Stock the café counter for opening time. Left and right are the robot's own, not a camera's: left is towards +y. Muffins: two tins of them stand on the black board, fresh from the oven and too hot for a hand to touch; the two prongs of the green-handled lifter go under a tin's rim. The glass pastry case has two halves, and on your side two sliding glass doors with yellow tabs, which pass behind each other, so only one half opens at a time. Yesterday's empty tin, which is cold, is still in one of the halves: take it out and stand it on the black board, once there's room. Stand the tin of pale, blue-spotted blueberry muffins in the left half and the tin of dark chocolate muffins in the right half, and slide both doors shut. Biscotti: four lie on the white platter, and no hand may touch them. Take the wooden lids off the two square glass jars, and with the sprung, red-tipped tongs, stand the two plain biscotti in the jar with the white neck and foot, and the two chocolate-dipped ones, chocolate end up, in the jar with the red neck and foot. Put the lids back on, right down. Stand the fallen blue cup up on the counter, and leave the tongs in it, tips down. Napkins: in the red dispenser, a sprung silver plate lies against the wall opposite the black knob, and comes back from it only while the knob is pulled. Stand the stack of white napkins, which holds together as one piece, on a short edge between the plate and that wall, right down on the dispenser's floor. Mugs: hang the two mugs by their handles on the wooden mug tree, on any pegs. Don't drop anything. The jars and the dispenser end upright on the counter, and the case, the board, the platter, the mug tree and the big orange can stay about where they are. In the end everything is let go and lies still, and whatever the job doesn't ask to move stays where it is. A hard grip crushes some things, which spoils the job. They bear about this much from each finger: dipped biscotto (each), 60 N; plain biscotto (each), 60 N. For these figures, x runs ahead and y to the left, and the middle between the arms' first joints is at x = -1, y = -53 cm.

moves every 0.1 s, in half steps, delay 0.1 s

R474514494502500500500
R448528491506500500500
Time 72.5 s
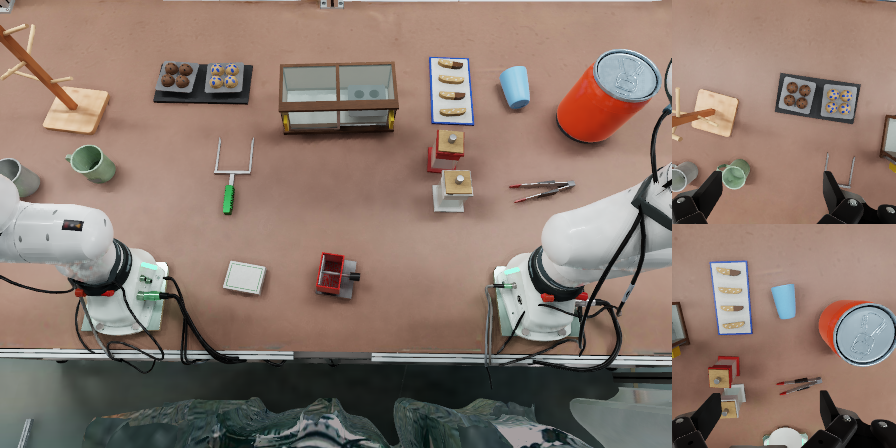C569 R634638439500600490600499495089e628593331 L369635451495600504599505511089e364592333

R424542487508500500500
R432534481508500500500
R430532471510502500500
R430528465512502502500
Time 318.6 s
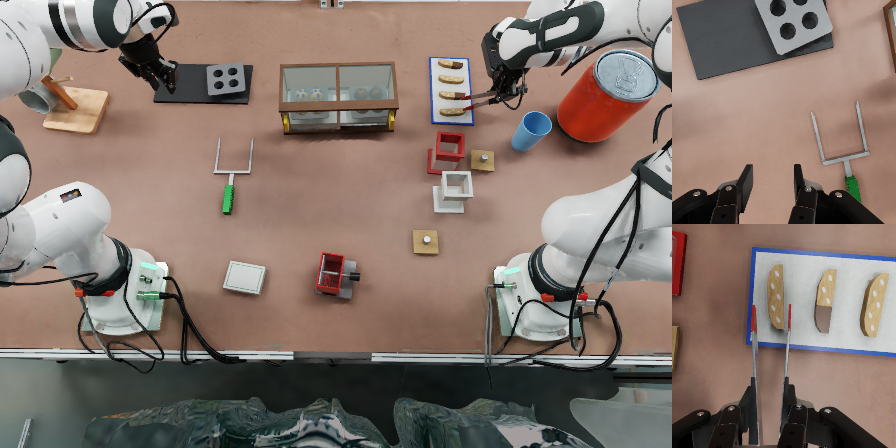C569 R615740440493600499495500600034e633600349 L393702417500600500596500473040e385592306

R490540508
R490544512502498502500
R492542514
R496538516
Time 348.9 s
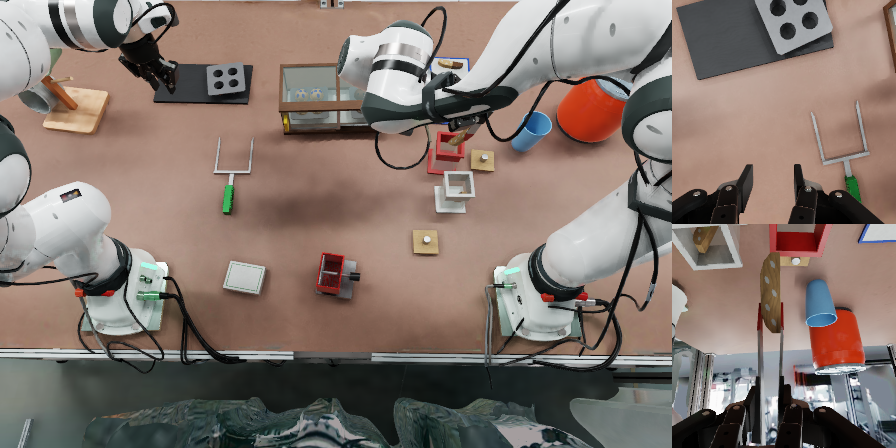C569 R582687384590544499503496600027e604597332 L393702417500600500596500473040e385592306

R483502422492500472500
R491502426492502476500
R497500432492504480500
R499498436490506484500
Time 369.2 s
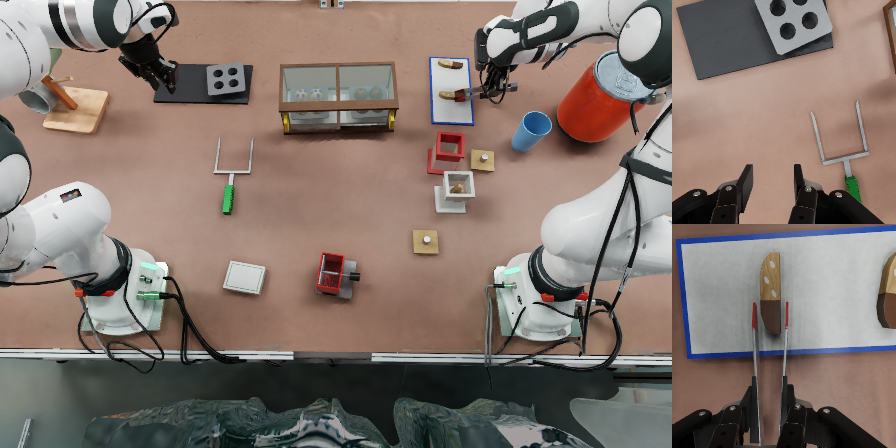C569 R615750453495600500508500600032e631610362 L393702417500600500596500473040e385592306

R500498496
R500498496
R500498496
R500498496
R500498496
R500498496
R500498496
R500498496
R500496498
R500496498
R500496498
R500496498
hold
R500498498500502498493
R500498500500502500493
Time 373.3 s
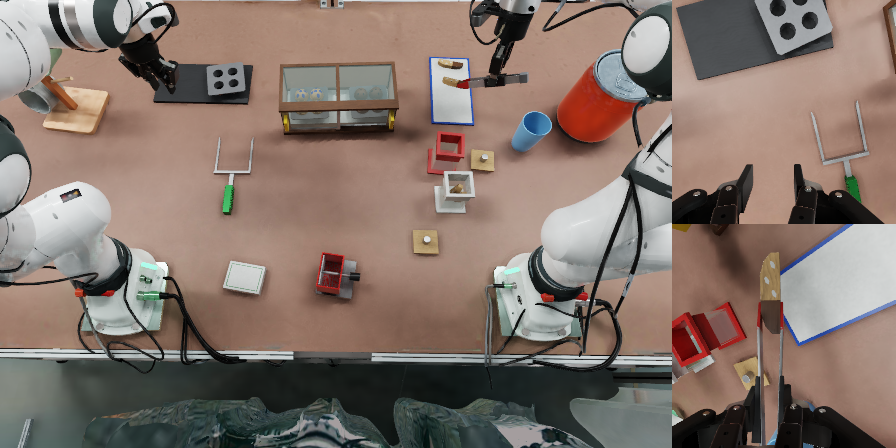C569 R605717434496592461552535578027e626604354 L393702417500600500596500473040e385592306

R456464475456536489500
R456466477456534489500
R456466477456534487500
R456466477456532485500
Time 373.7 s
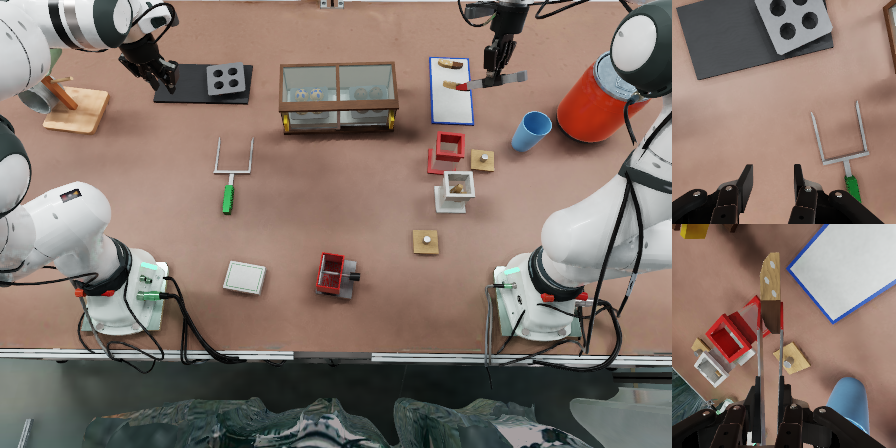C569 R599708426495581442570544556027e624607358 L393702417500600500596500473040e385592306

R456466475456530483500
R456464475456530483500
R456466475456528481500
R458466475456528481500
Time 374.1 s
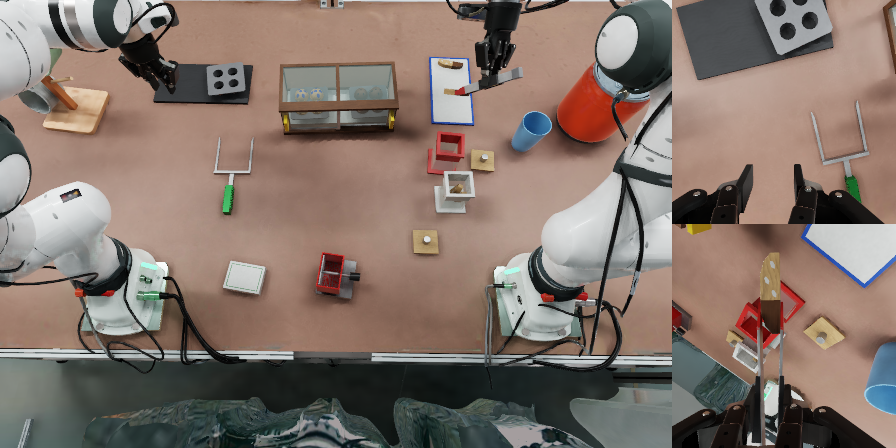C569 R595703420494571429582544537027e622611363 L393702417500600500596500473040e385592306

R460468474456526479500
R460468472456524477500
R460470472456522475500
R460470472456522475500
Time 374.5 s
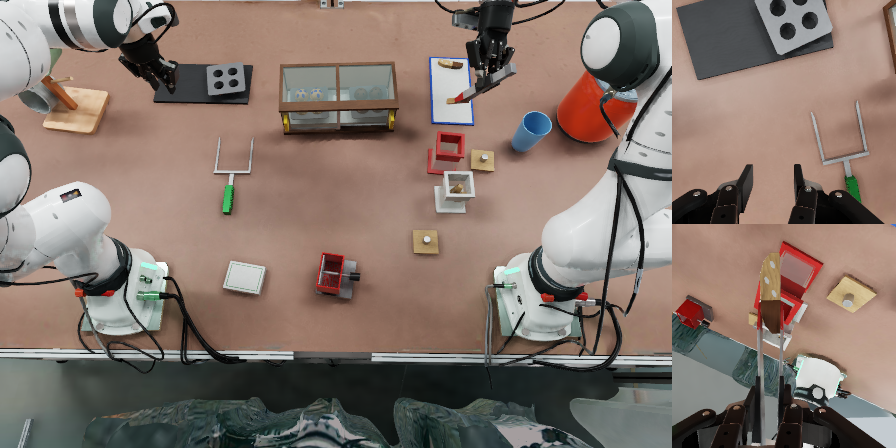C569 R590697413493556417591537517027e621615367 L393702417500600500596500473040e385592306

R460472472456520475500
R462474472456518473500
R462476472456516473500
R462478472456516471500
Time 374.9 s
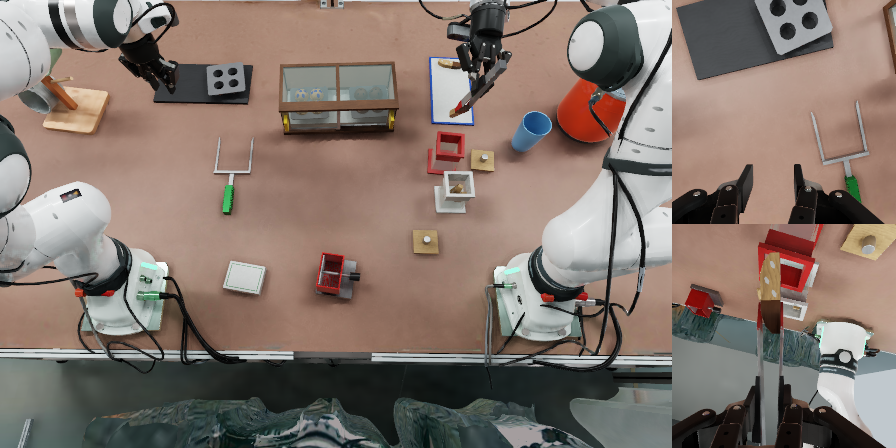C569 R584691406492539408597523501027e618620371 L393702417500600500596500473040e385592306

R464482472456512473500
R468486476460510474500
R474492484466508480500
R482504494476506488500
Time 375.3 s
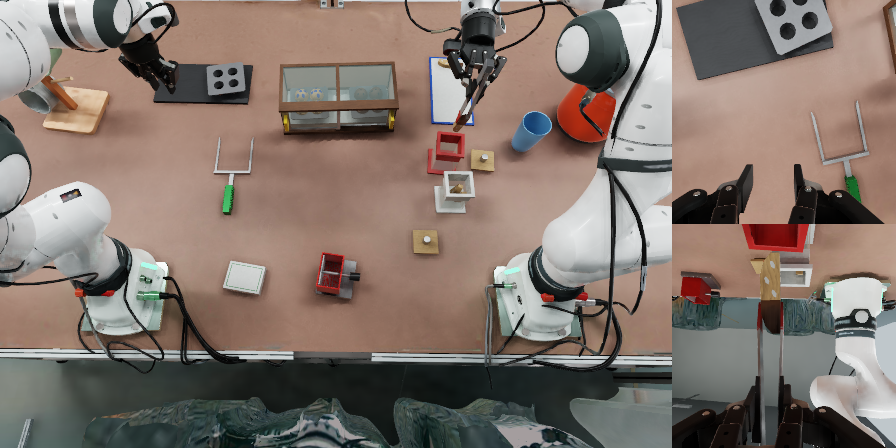C569 R579688399491521403600503492027e616623373 L393702417500600500596500473040e385592306

R490512502484504496500
R494516506488504500500
R494516508490504502500
R492518508490504504500
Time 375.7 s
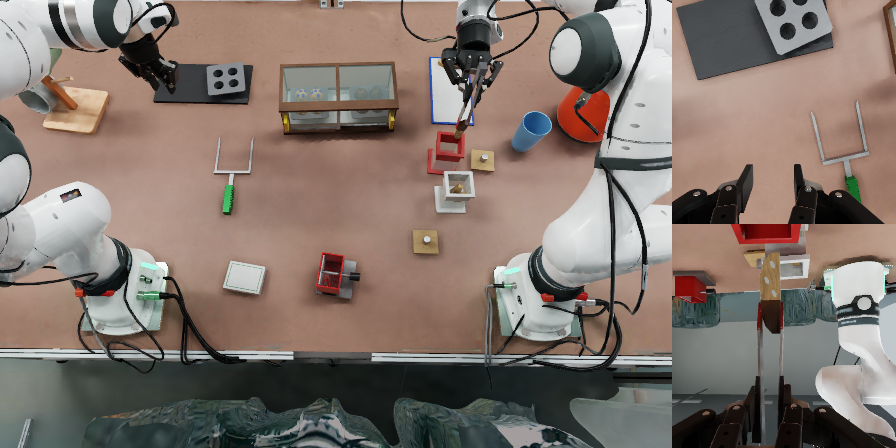C569 R578690399491518402600499491027e615625374 L393702417500600500596500473040e385592306

R490520508490502504500
R490518508492502504500
R490514508492502504500
R490510510494504504500
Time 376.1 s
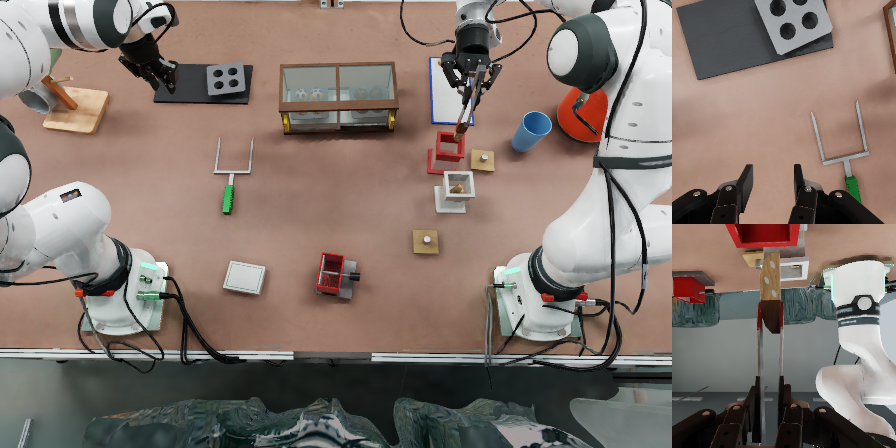C569 R578692398491516402600498491027e615626375 L393702417500600500596500473040e385592306

R492508510494504504500
R492506512496504504500
R492506512496504506500
R492506510496502504500
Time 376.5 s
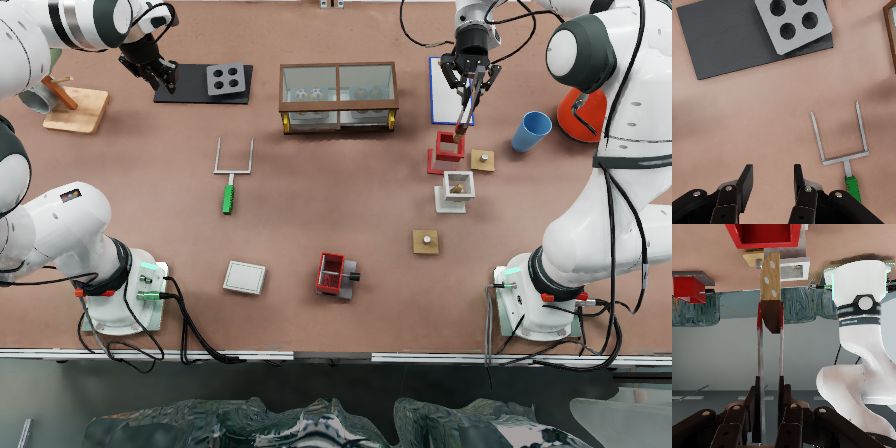C569 R578692398491515402600499490027e615627376 L393702417500600500596500473040e385592306

R496504510
R498502506
R502496504
R502494502
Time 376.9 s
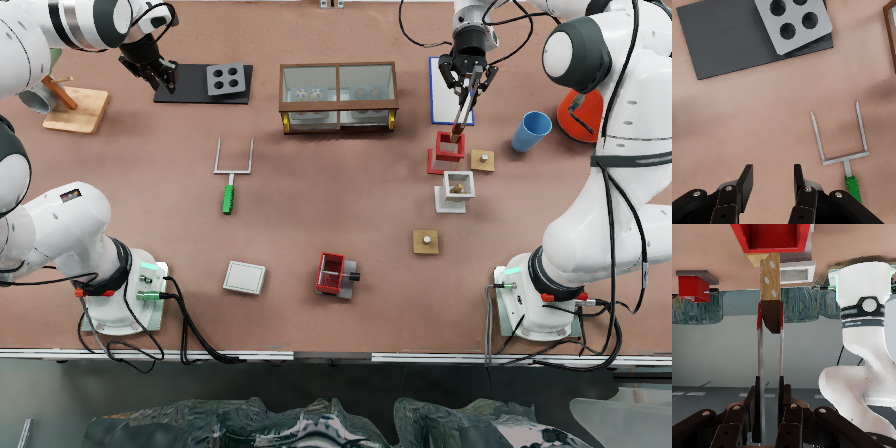C569 R577694399490514401599500489027e615629377 L393702417500600500596500473040e385592306

R502494500
R502494498
R500496498
R500498496
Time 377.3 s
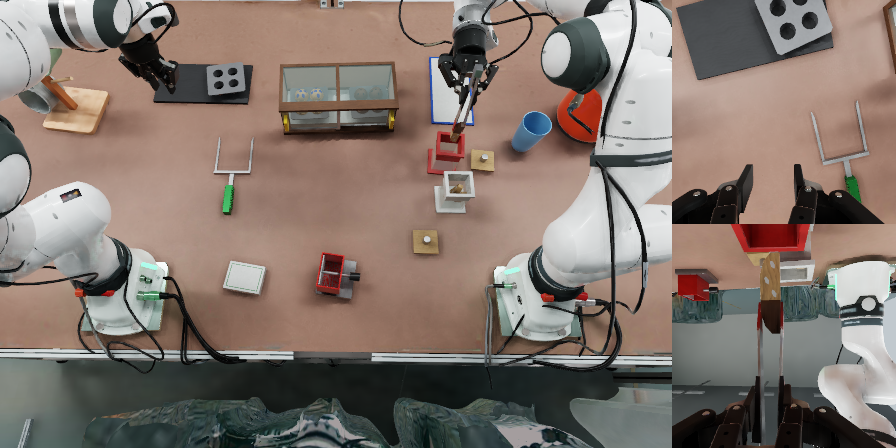C569 R577693400490513401599500490027e615630377 L393702417500600500596500473040e385592306

hold
R500506496
R500514494
R500522492500502500500
R498530492
R498538490
R498540490500504502500
R500534492
R500524494
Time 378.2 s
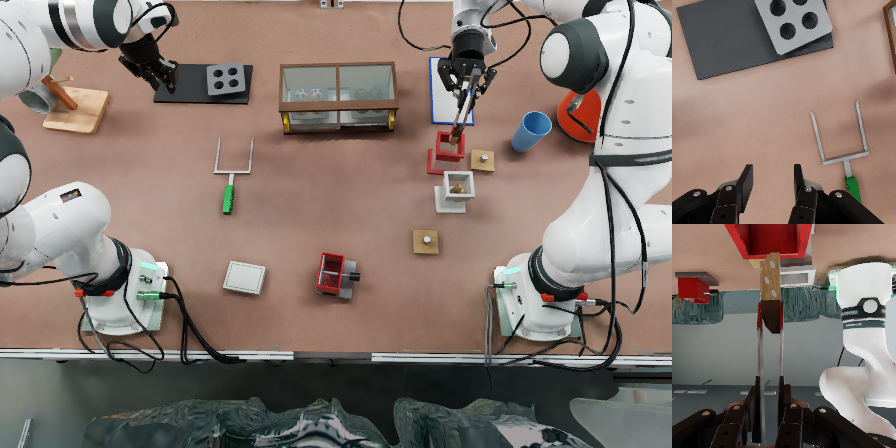C569 R577697399489512401599499489027e615631378 L393702417500600500596500473040e385592306

R500516496
R500512496
R500512496
R500512496
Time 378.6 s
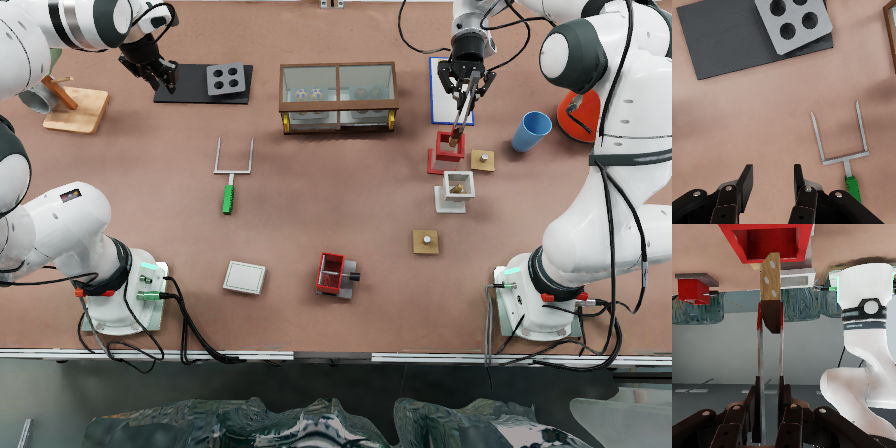C569 R577698399489512401599499488027e615631378 L393702417500600500596500473040e385592306

R500510496
R502506496
R502502496
hold
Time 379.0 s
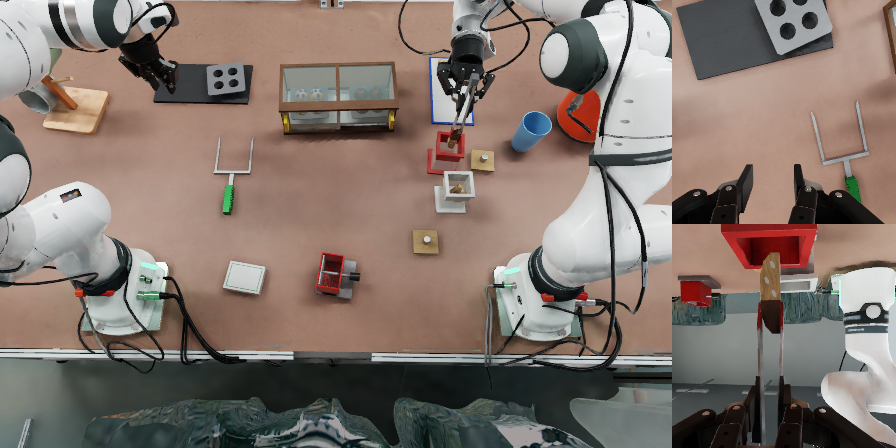C569 R577699399488512402599500488027e615631378 L393702417500600500596500473040e385592306

R502514498
R500532498
R502546498
R502556498
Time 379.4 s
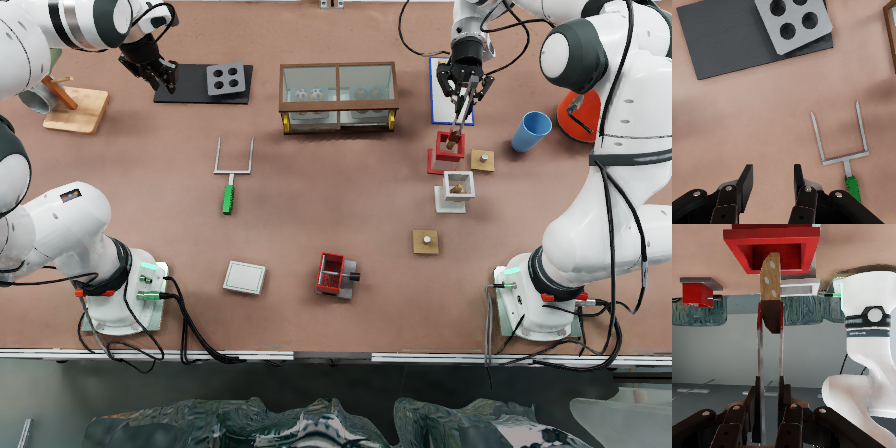C569 R577701398487513402599501487027e615631378 L393702417500600500596500473040e385592306

R504564498
R506568500
R508570500
R510566502500494496500
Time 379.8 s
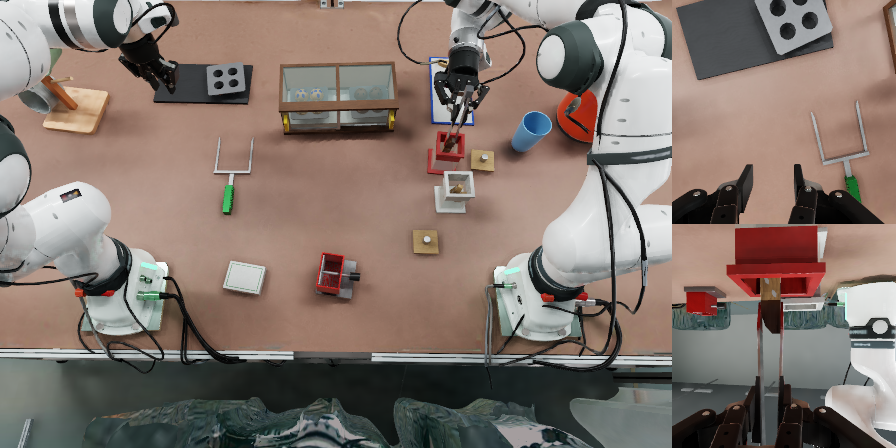C569 R576709398485513402599502485027e615634380 L393702417500600500596500473040e385592306

R512552502500494496500
R512544504502492496500
R512538506502492496500
R512534506502492496500
